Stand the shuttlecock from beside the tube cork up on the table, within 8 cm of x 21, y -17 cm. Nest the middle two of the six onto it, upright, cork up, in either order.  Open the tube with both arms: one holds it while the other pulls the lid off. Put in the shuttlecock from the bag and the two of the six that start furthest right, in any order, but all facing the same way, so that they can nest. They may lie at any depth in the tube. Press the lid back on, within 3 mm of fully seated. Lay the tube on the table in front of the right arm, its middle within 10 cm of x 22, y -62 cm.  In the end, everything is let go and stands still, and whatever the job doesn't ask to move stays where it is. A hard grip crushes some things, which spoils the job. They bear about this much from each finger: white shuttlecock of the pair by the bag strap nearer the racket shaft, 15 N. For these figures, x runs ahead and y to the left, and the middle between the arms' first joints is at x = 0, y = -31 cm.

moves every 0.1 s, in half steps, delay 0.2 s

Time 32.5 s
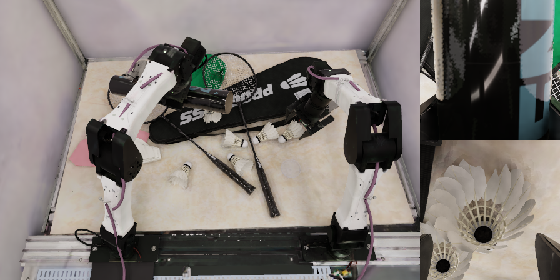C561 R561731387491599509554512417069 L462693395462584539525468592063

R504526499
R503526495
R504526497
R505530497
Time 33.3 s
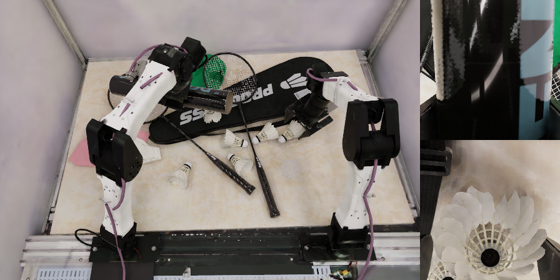C561 R562735389491599510554513417069 L462693395462584539525468592063

R503512493
R504512491
R505510493
R503508495
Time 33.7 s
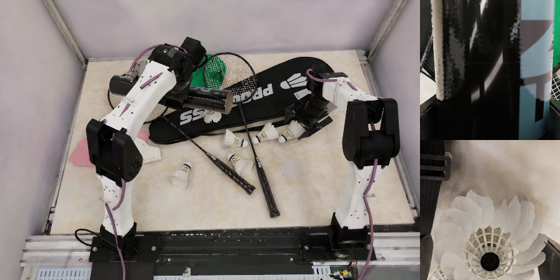C561 R562736389491599510554513417069 L462693395462584539525468592063

hold
hold
hold
hold
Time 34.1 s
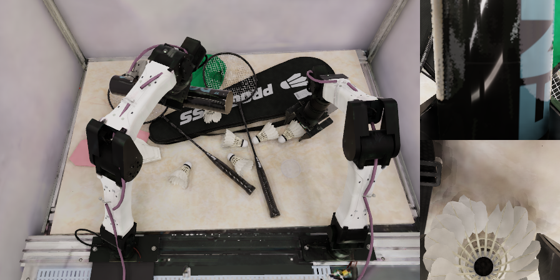C561 R562737388491599510555513418069 L462693395462584539525468592063

hold
R500500498498502500495
R500500498498502500495
R500500498498502500491
R498498500500502500491
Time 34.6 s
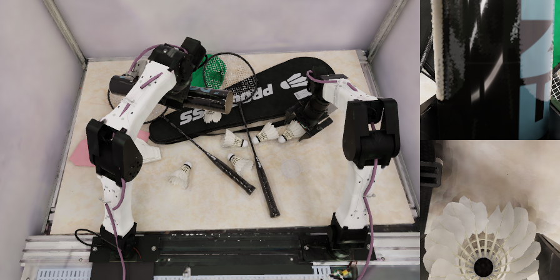C561 R562737388491599510555513418065 L462693395462584539525468592063

R498498500500502500491
R498498502500500500491
R498498502500500500491
R498498502500500500491
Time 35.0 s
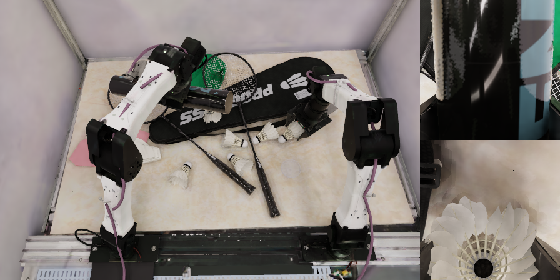C561 R562737388491599510555513418054 L462693395462584539525468592063

R500498502500500500491
R500498502500500500495
R500498502500500500495
R504494501500500500495
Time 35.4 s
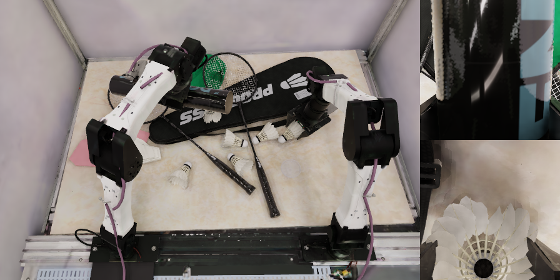C561 R562737388491599510555513418052 L462693395462584539525468592063

R510490498498500500506
R516482499
R525476501
R529468502
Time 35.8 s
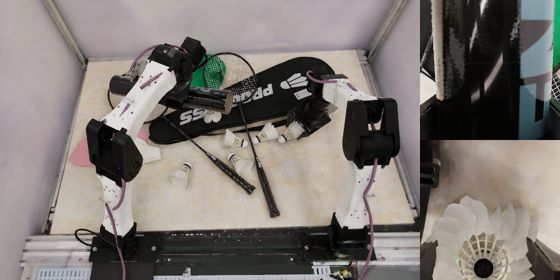C561 R563737388490599509555512417052 L462693395462584539525468592063

R533462499498496500500
R527450501502496502500
R523438503508498500500
R508428509523502503500
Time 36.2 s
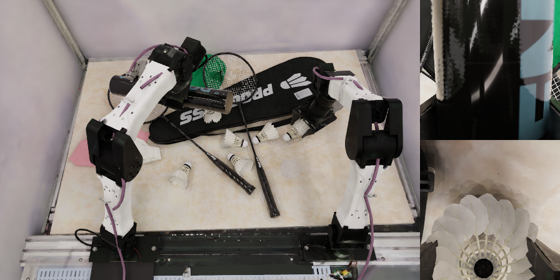C561 R567733389490599508554512416052 L462693395462584539525468592063

R497414515536508505500
R479398519552512505500
R468396521561518508500
R461404516565520509500
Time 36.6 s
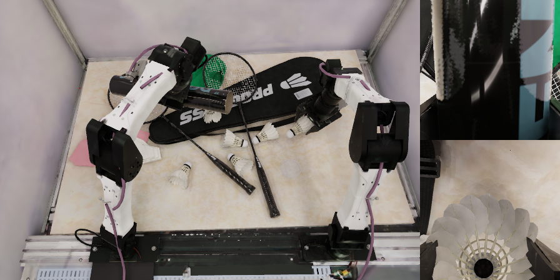C561 R568726388489598516551519416052 L462693395462584539525468592063

R453412512565522509500
R451414510567522508500
R455412511569524508500
R462410514571526508500
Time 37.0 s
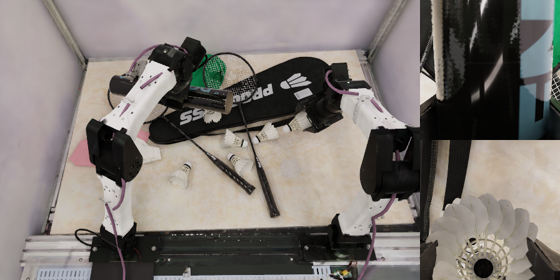C561 R562716385488591541543542420052 L462693395462584539525468592063

R466406515573530505500
R468404515573530505500
R472402514571532506500
R476400513571532508500
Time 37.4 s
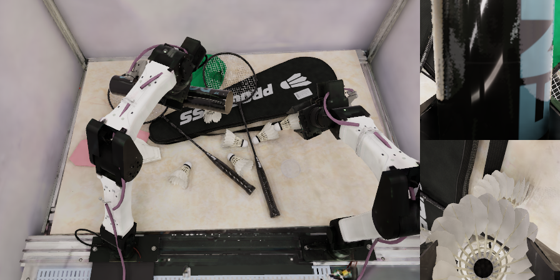C561 R554708382490576564534563430052 L462693395462584539525468592063

R480400512571534508500
R481398508573534509500
R483394506574536511500
R482394502572534512500
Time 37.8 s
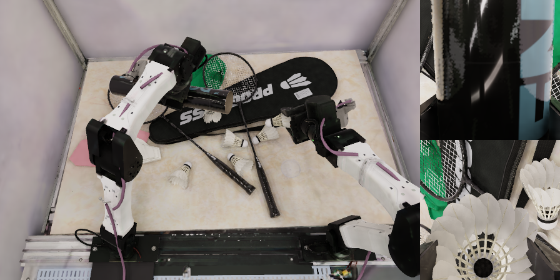C561 R547699379494557582528580447052 L462693395462584539525468592063

R481392498570534514500
R478396492568530514500
R479398488566530515500
R476406491560526514500
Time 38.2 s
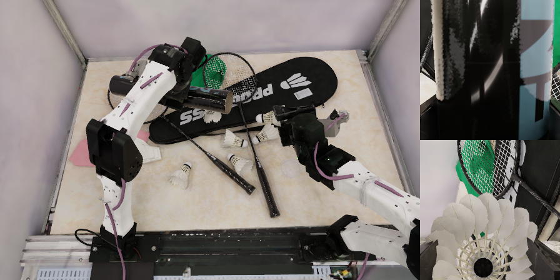C561 R539691377499533594523592468052 L462693395462584539525468592063

R477416497551524512500
R490436502537520511500
R493450504526518509500
R495458505520514506500
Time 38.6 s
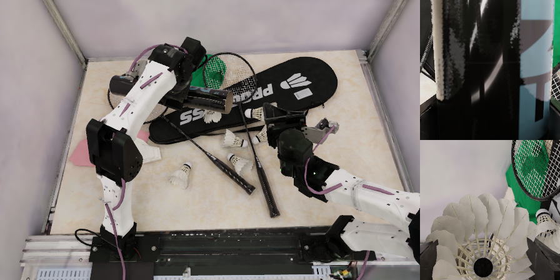C561 R531683375503513599519597487052 L462693395462584539525468592063

R489466504515510503500
R484466503513508503500
R493458504513508505500
R493454504514506507500
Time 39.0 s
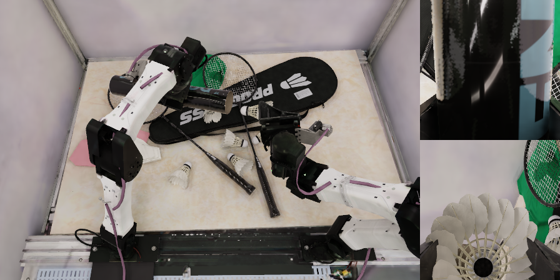C561 R529683376506509599519598489052 L462693395462584539525468592063

R493456506512506508500
R489460506509506506500
R485460505509506506500
R491464504509506506500
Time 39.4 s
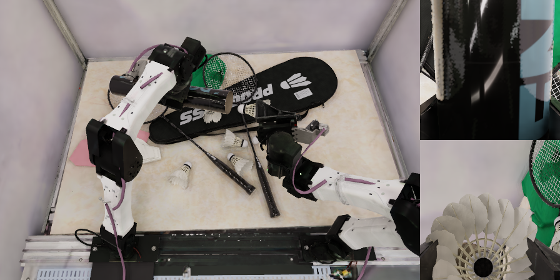C561 R527681377507508599518598491052 L462693395462584539525468592063

R496468503509506506500
R502470502507506505500
R504468499509504506500
R504466499509504506500
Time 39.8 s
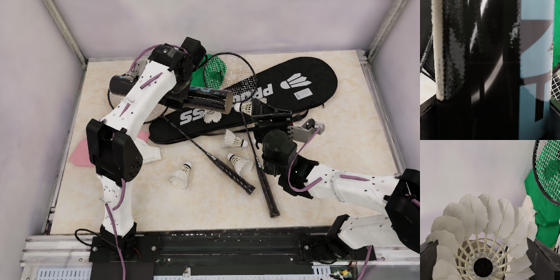C561 R525681377507507599518598491052 L462693395462584539525468592063

R504470499507504505500
R504472499507504505500
R504478497505502503500
R504484497
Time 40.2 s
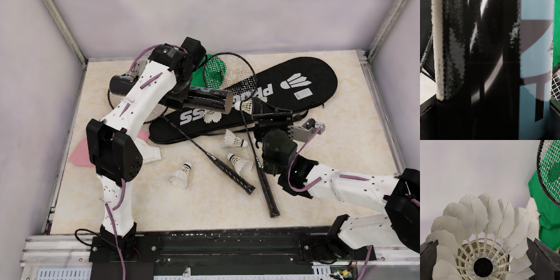C561 R525679377509506599517598493052 L462693395462584539525468592063

R504490497
R502492500
R500496500
hold
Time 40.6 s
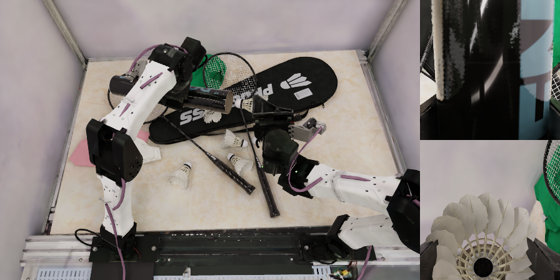C561 R526677377509504599516599494052 L462693395462584539525468592063

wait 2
R492502502500500502500
R486504503
R475506505
R465514509
R458522513
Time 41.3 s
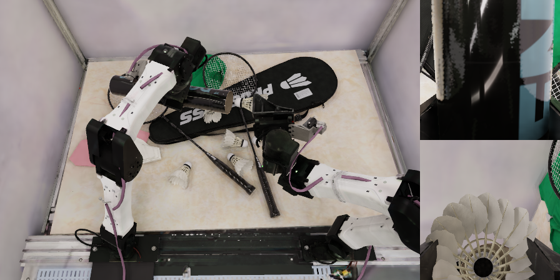C561 R525675377509503600515599496052 L462693395462584539525468592063

R456526515
R456524515
R458520515
R469518510
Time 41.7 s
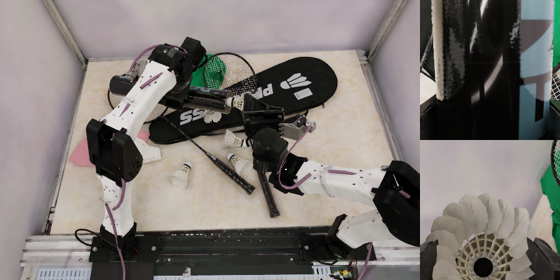C561 R518677379508504600516599495052 L462693395462584539525468592063

R475518509
R481518508
R480520510
R479520508
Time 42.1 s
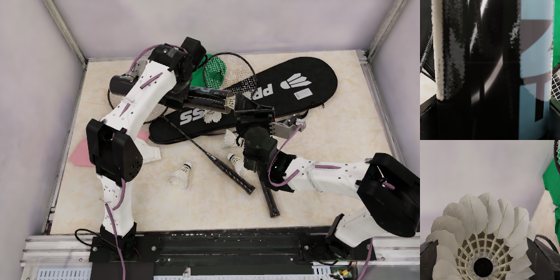C561 R514678380509503600515599496052 L462693395462584539525468592063

R479520508
R481522506
R481522506
R487522505
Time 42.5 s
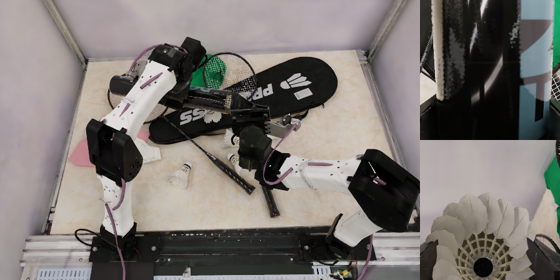C561 R511679382509503600515599496052 L462693395462584539525468592063

R491518504
R495516503
R496516503
R496518503
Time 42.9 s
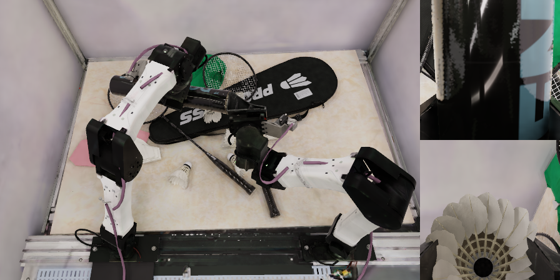C561 R509679382509503600515599496052 L462693395462584539525468592063

R496520503
R496518501
R498512500
hold
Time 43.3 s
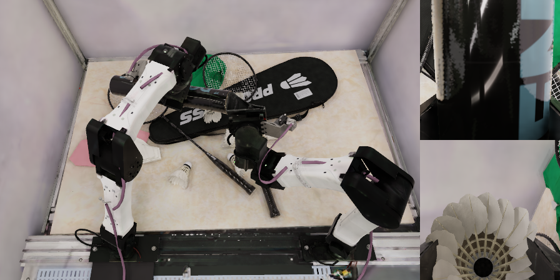C561 R509681382509504600516599495052 L462693395462584539525468592063

hold
hold
R500502500500500498535
R500500500500500498535
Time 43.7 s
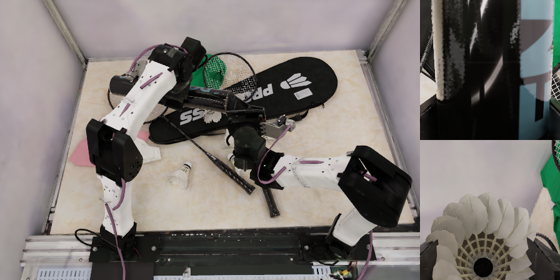C561 R509681382509504599515599495052 L462693395462584539525468592063

R500502500500500498526
hold
hold
hold
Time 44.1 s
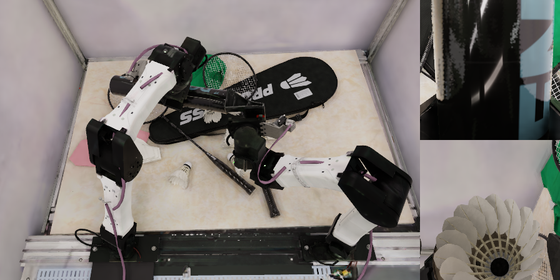C561 R509681382509504599515599495086 L462693395462584539525468592063

hold
R506500480
R513500463500504498500
R521506436495504495500
R534508417490504492500
R554514417477502488500
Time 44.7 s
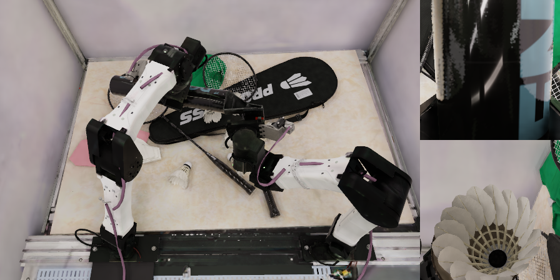C561 R508682378509504600517598494086 L462693395462584539525468592063

R568528423468500484500
R567546441465500481500
R574558444455496479500
R576562443446490478500
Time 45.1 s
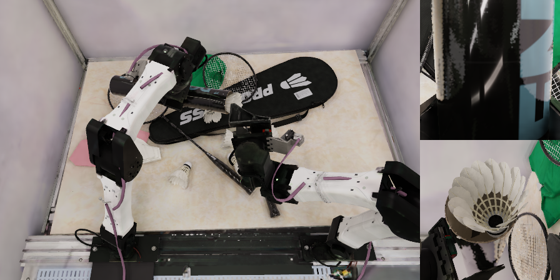C561 R514679366507512599517598487086 L462693395462584539525468592063

R567544451442484486495
R561528461438480495495
R550536475436478497491
R543548481434476495491
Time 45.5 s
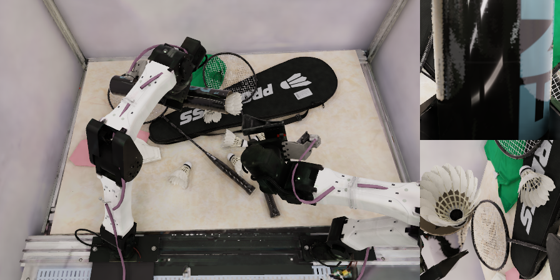C561 R521682360502533595523592468082 L462693395462584539525468592063

R535560482432472496491
R531560481432470496493
R528560486434470497500
R524562487436470495500
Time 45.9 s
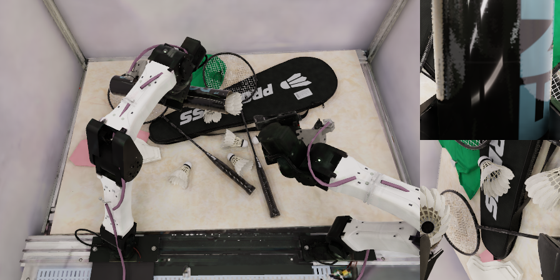C561 R529687362496558582526579445071 L462693395462584539525468592063

R525568493440472494500
R526566499442474496500
R526566509444478497500
R524566516446480497500
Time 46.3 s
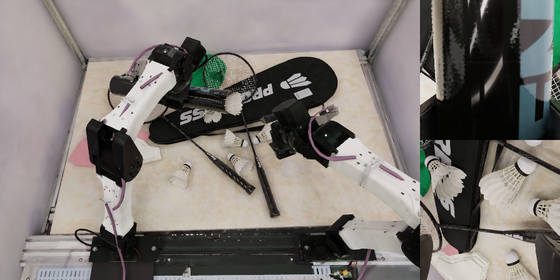C561 R535696365493578562532561427070 L462693395462584539525468592063

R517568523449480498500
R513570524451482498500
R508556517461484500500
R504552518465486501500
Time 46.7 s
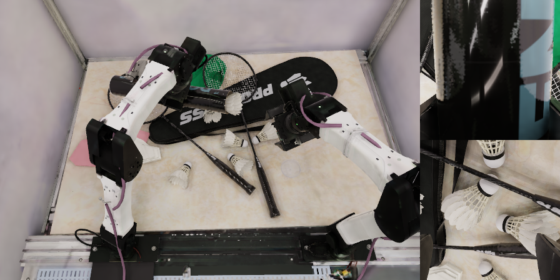C561 R539707372493591540538540416070 L462693395462584539525468592063

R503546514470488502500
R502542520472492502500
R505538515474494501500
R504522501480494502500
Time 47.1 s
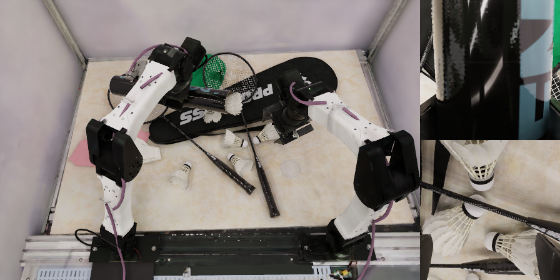C561 R539716378493596527542527414070 L462693395462584539525468592063

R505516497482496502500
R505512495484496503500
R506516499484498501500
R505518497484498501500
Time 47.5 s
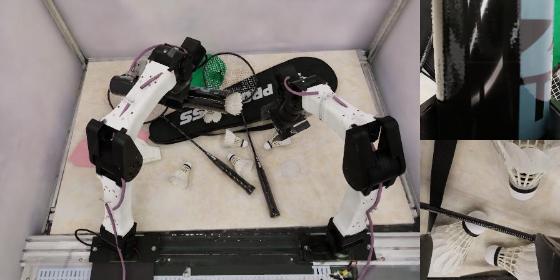C561 R538720380493598521545522413070 L462693395462584539525468592063

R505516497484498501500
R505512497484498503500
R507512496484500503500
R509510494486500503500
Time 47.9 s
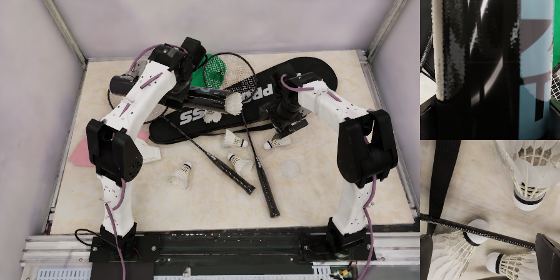C561 R538723383493598517546519413070 L462693395462584539525468592063

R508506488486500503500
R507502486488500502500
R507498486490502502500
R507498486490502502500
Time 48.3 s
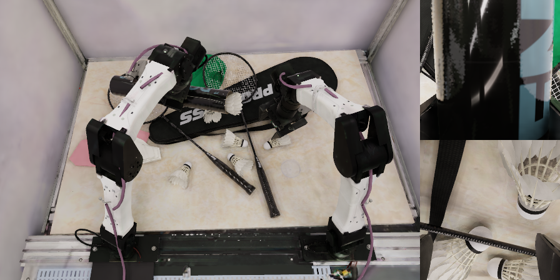C561 R538724384492599515547517413070 L462693395462584539525468592063

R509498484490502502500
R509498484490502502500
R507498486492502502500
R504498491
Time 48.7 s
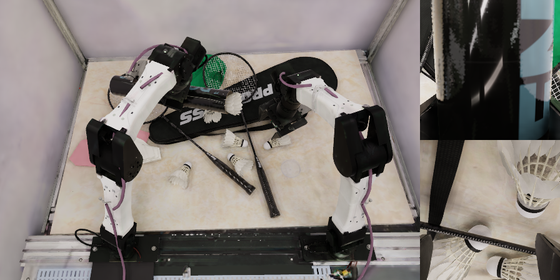C561 R538724383492599513546515413070 L462693395462584539525468592063

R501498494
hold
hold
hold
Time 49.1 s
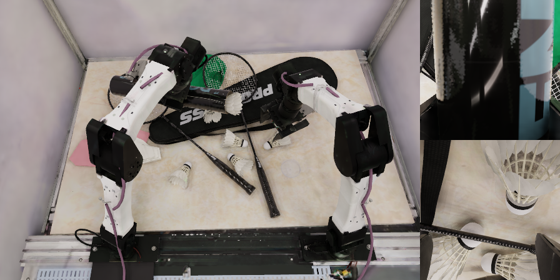C561 R539724382492599511546513412070 L462693395462584539525468592063

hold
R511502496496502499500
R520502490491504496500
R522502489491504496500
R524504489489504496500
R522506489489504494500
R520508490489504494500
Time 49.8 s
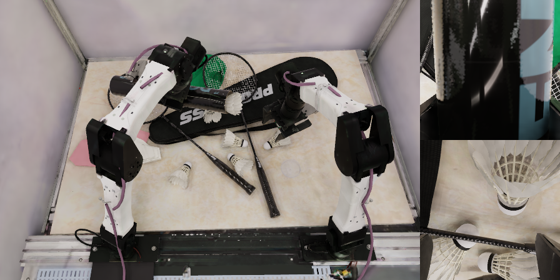C561 R541724381493599508544510411070 L462693395462584539525468592063

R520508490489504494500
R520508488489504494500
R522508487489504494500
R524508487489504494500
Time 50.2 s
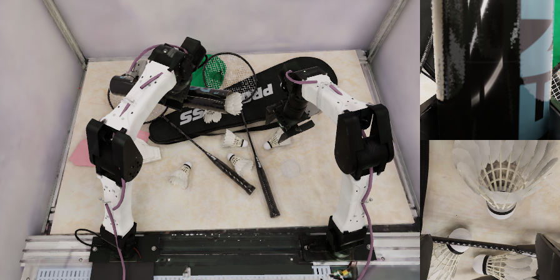C561 R544724380494600503542505410070 L462693395462584539525468592063

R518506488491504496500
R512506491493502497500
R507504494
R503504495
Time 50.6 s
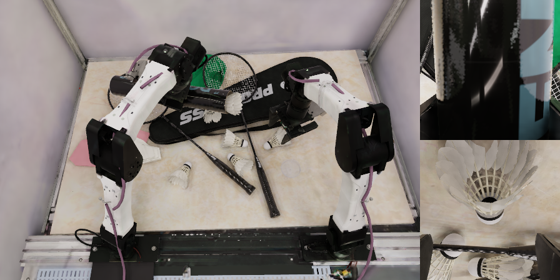C561 R546725379495600500541502409070 L462693395462584539525468592063

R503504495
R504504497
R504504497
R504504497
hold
